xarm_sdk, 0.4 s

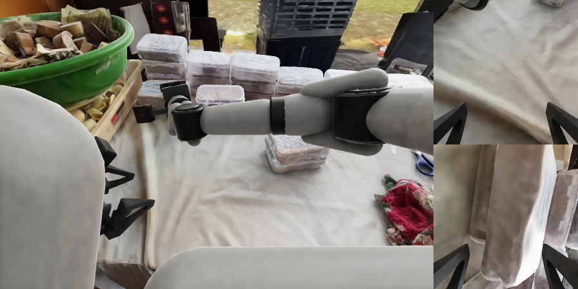R 590 188 60, 86 30 -41, 38 14 91, 72. L 288 216 63, 56 -63 -54, -75 -67 0, 79. Base. Camera 62 60 416, 70 1 -71, 0 -100 -1
right.set_servo_cartesian([589.7, 187.5, 59.7, 114.0, 0.1, 109.4])
right.set_gripper_position(680)
left.set_servo_cartesian([287.5, 216.4, 62.9, -179.6, -57.1, -48.6])
left.set_gripper_position(744)
base.move(0.0, 0.0, 0.0)

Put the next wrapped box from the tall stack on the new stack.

right.set_servo_cartesian([593.6, 190.2, 63.4, 113.5, 0.2, 109.3])
right.set_gripper_position(156)
left.set_servo_cartesian([287.6, 216.5, 62.7, -179.7, -57.1, -48.6])
left.set_gripper_position(756)
